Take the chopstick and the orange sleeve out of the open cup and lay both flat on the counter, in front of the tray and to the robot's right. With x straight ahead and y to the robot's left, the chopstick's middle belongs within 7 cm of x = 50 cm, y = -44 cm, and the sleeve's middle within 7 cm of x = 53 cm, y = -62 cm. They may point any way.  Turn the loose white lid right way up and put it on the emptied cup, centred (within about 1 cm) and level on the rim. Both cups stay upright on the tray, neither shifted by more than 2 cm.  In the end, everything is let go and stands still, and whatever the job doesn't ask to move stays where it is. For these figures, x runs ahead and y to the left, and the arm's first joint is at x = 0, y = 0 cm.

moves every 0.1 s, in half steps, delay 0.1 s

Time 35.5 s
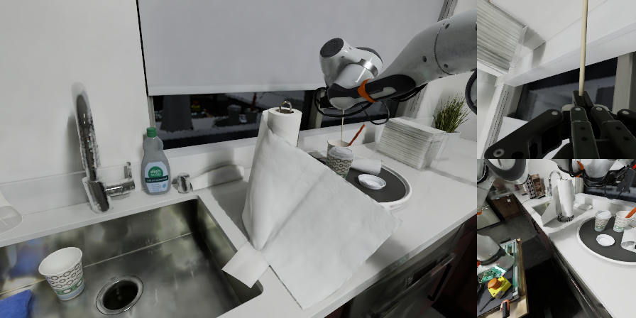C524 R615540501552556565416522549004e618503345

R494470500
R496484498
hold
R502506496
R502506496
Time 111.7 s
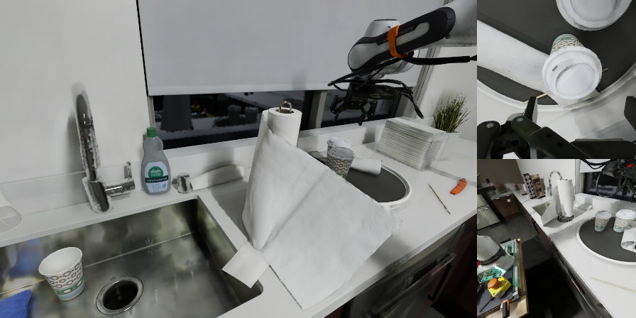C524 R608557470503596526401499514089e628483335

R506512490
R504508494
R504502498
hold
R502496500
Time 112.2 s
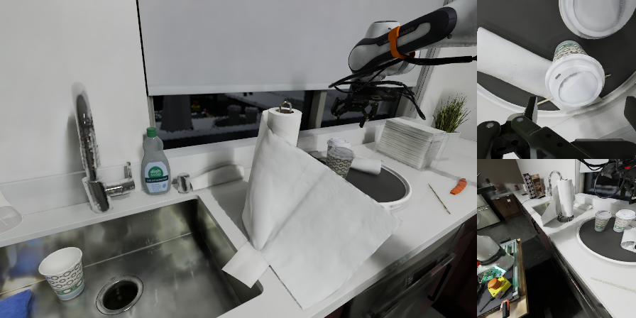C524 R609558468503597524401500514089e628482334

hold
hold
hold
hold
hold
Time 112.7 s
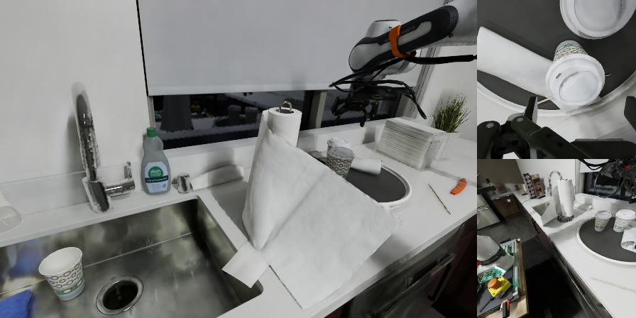C524 R609558468504597525401500514089e628481334

hold
hold
hold
hold
hold
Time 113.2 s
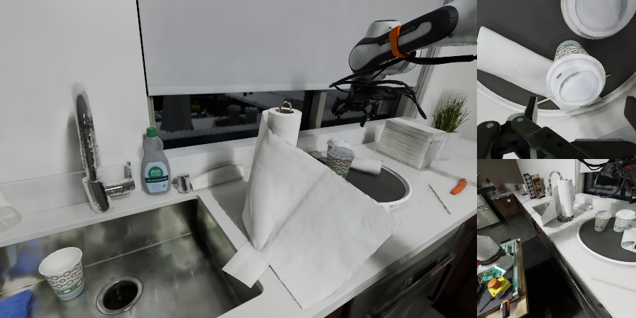C524 R609558468504597525401501514089e628481334

hold
hold
hold
hold
hold
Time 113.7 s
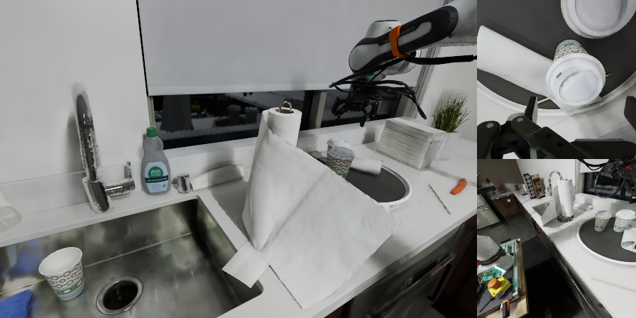C524 R609558468504597525401500514089e628481334

done
